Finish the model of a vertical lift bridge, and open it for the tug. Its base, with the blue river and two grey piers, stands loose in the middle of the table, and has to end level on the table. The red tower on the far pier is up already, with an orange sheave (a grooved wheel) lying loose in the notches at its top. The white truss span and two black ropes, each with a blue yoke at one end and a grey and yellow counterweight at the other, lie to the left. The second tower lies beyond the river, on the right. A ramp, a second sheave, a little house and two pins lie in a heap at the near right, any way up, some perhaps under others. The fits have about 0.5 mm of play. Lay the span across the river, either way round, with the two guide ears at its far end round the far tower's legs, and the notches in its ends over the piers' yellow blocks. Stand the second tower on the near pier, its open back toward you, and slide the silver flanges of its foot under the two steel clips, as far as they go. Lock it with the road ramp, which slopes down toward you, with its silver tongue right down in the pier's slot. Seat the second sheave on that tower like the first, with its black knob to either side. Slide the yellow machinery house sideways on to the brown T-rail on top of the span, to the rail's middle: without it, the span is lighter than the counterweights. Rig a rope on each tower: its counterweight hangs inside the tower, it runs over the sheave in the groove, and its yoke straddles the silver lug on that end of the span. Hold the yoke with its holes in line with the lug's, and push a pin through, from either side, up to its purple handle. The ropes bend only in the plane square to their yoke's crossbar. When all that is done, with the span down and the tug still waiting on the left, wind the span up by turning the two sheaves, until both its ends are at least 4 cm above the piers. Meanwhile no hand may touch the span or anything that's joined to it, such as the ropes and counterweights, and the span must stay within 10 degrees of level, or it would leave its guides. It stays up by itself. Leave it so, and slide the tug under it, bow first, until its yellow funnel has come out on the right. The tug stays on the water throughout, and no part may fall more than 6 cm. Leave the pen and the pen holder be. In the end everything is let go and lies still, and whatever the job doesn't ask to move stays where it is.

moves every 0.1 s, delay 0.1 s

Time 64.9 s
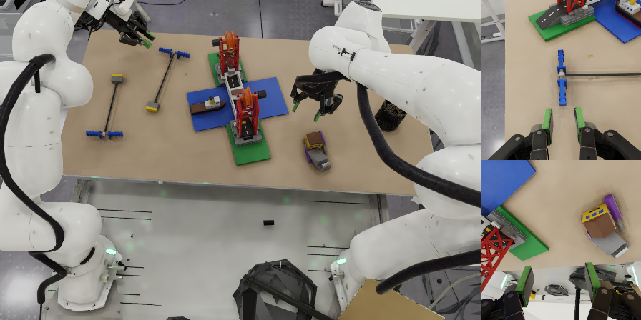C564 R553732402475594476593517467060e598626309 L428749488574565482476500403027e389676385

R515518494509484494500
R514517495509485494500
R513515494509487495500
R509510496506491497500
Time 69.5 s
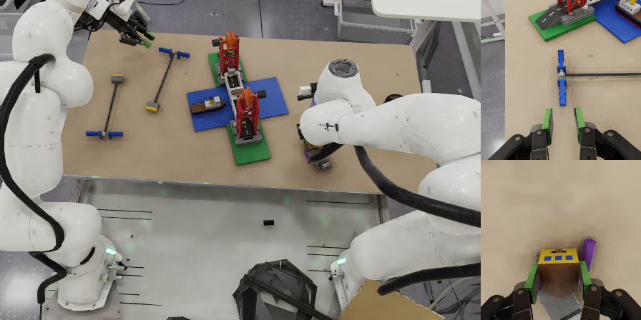C564 R565758396500600500598500519045e598626304 L428749488574565482476500403027e389676385

hold
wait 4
R500491500
R500482501
R500475500
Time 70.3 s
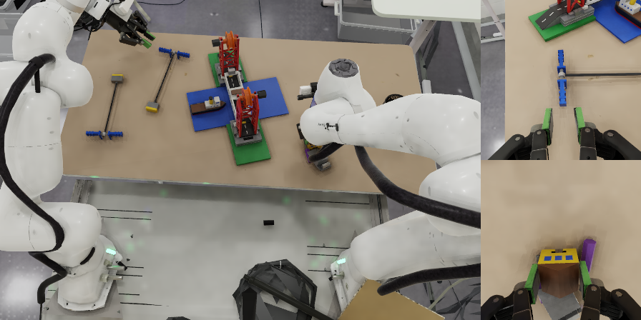C564 R565757397500600500598500519045e599626303 L428749488574565482476500403027e389676385

R500476499
R501488499499476499490
R500496499499453499490
R500501500499446501490
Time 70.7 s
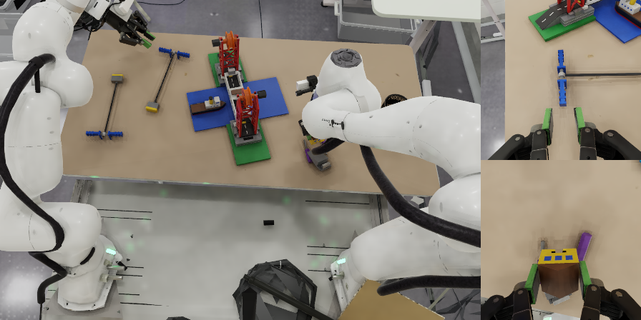C564 R564749396501600500590499543045e601626298 L428749488574565482476500403027e389676385

R502501501499446501490
R495487514500461501490
R488473527500477500490
R483464536499482499490
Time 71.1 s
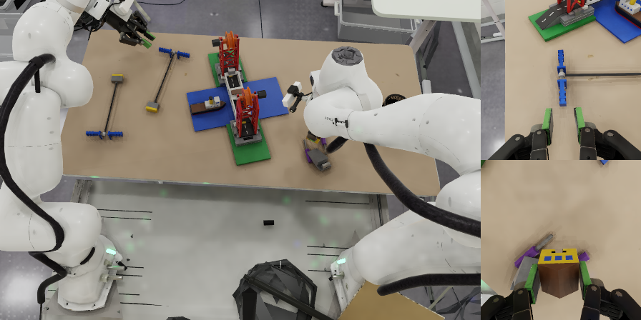C564 R563746400500600501546499589045e603626301 L428749488574565482476500403027e389676385

R483469534498482499490
R480479530499484500490
R478484526499486500490
R478489522498488500490
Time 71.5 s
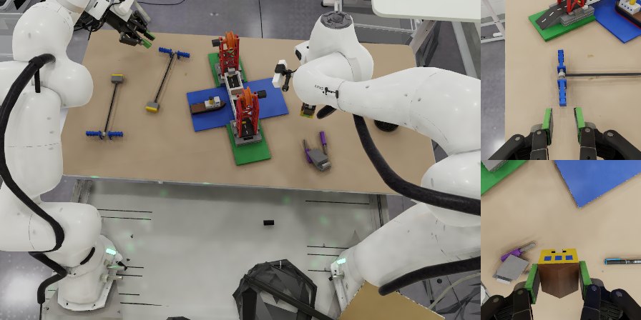C564 R556735413501600501522499598045e599626309 L428749488574565482476500403027e389676385

R476492523498489500490
R474494523499488501490
R471495523499488500490
R483497514499493500490
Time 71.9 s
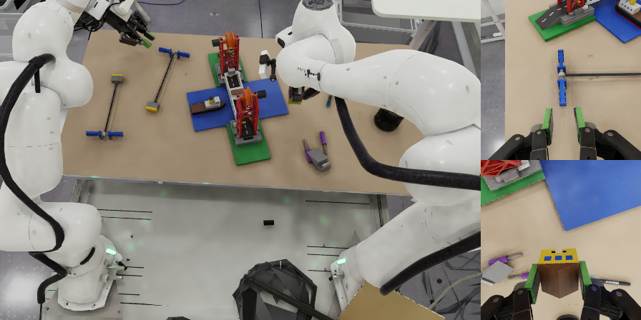C564 R545732422501600501505499600045e592628318 L428749488574565482476500403027e389676385

R483496515499493500490
R478495517499490501490
R469495523499489501490
R480498515499493500490
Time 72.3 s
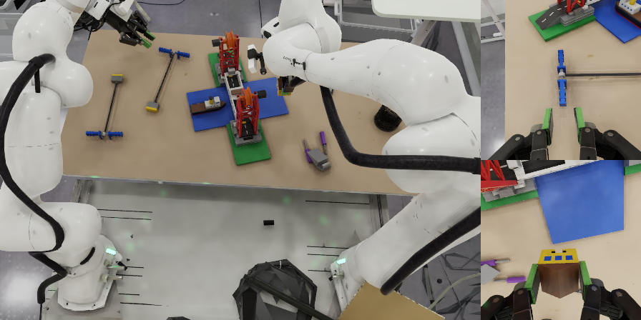C564 R537730429501600501492499600045e587630324 L428749488574565482476500403027e389676385

R482503512499494500490
R476507510499493500490
R468510514499493500490
R479509510499495500490
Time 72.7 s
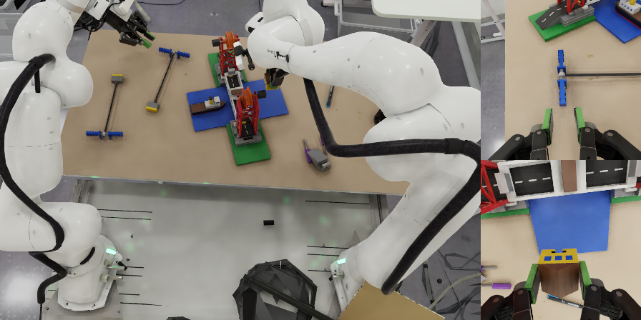C564 R527732435502600501481500598045e581633331 L428749488574565482476500403027e389676385

R488507504
R490508500
R486512500500499500490
R488511502
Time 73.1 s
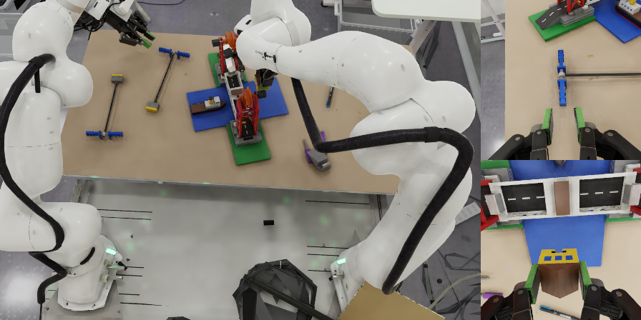C564 R521736436502600500478500598045e577636335 L428749488574565482476500403027e389676385

R492506501500499500490
R494504501
R494505501
R494506501
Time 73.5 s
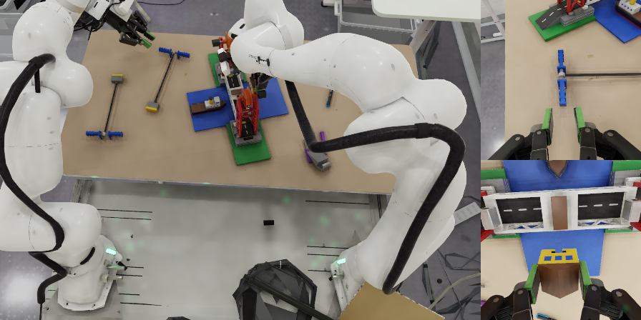C564 R518739437502600500477500597045e575637337 L428749488574565482476500403027e389676385

R494505501500499500490
R494504501
R496503501
R499501501
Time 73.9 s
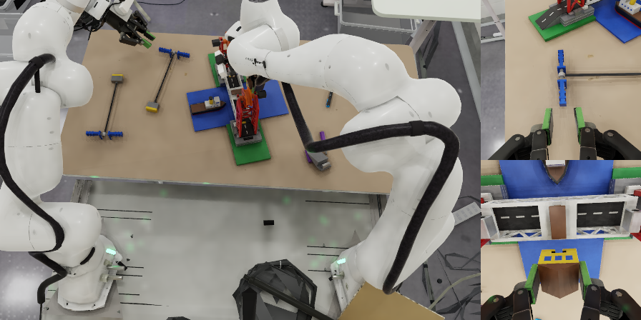C564 R516741437502600500476500597045e574638338 L428749488574565482476500403027e389676385

hold
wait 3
R496501501499494501490
R492503502499489501490
R491503501499492501490
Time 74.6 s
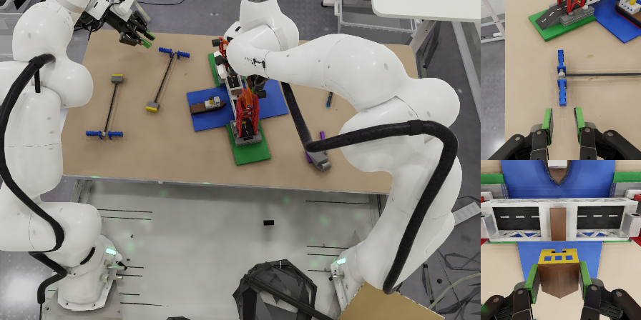C564 R515742437502600500471500596045e573639338 L428749488574565482476500403027e389676385

R493503500
R495501498
R495501498
R496501498
